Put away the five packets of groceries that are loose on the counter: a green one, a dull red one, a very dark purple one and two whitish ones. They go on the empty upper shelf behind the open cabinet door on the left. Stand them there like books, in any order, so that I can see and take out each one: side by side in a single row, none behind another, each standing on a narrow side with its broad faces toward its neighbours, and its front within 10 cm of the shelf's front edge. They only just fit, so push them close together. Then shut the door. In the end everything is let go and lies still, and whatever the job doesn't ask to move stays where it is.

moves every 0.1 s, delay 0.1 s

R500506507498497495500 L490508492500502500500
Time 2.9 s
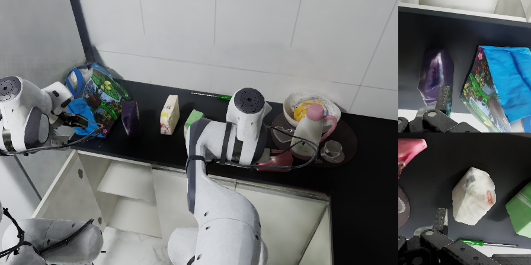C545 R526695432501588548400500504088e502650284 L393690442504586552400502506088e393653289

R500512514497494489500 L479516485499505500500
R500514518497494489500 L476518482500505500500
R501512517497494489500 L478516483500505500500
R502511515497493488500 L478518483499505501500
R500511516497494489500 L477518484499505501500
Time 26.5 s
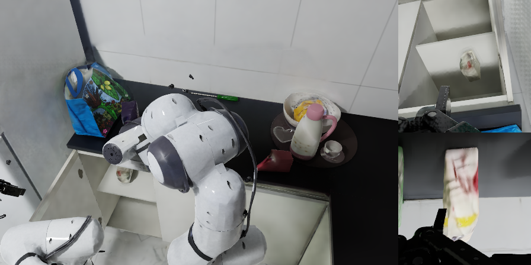C545 R449734484518555581403498523088e497627363 L346726408520588543409501541088e393677275

R516497527496504500500
R514498524497503500500
R512497520497503500500
R511497518497503500500
R509499515498502500500
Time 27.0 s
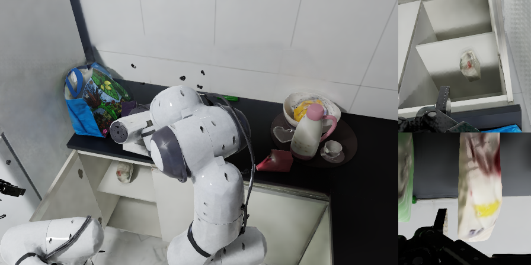C545 R456732496523560577404499529088e498628369 L346726408520588543409501541088e393677275

R507500511499502500500
R505500508
R504498507498501500500
R505499506
R504500505
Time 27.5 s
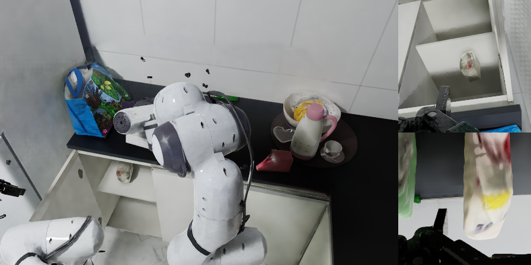C545 R459731502525561575405499532088e499629373 L346726408520588543409501541088e393677275

R504501505499501500500
R504500506
R503499505
R502500502
hold
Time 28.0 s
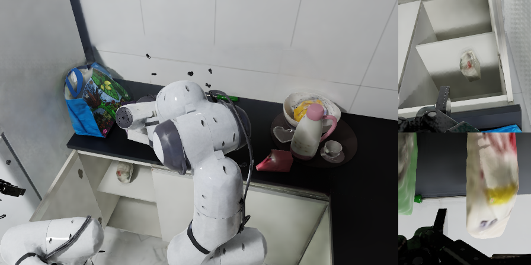C545 R461731505525562574406499533088e499630375 L346726408520588543409501541088e393677275

hold
hold
R503509507499501500500
R505515515
R505516517
R503510514
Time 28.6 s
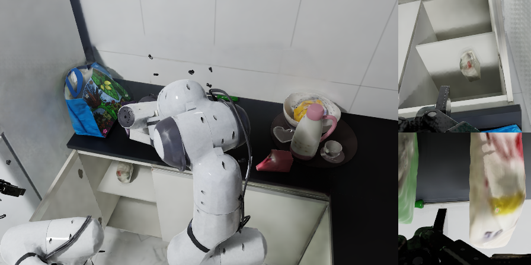C545 R463735508526563573406500534088e499632378 L346726408520588543409501541088e393677275

R502506509
R503506509
R503507509
R502505508
R501503506
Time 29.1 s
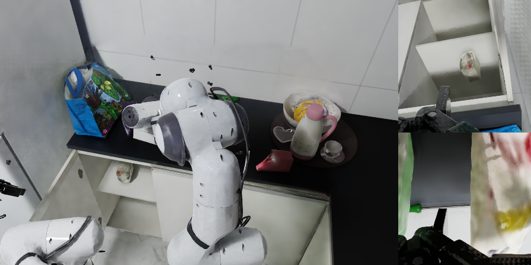C545 R464739513526563573406500534088e499635384 L346726408520588543409501541088e393677275

R501504506
R501504506
R501504506
R500502503
R500500502
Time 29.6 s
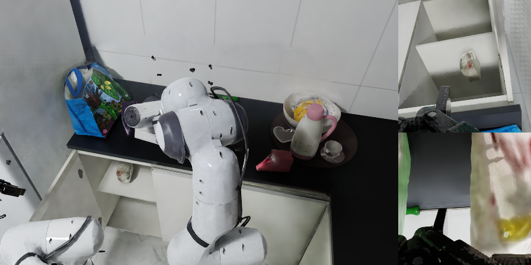C545 R465741515526563573406500534088e499636386 L346726408520588543409501541088e393677275

hold
hold
R500500500500501500460
R500500500500501500460
R500500500500500499460
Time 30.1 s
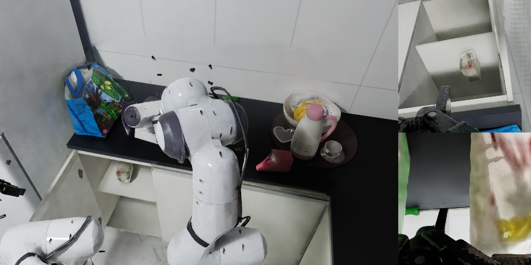C545 R465741515526563573406500534080e499636387 L346726408520588543409501541088e393677275

R499500500500500499460
R500500501500500500460
R500500501500500500460
R501501500500500500460
R500502500500500500461
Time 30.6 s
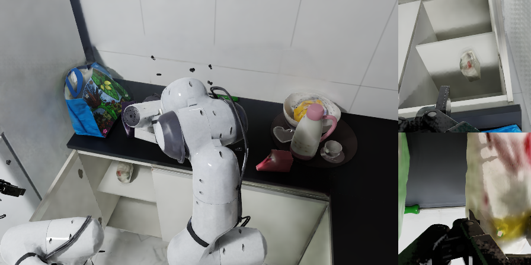C545 R465741516526563573406500534039e499636386 L346726408520588543409501541088e393677275

R500477500500500500461
R499452500500500500462
R492445485500500500490
R486459468498501500490
R484489459496502500490
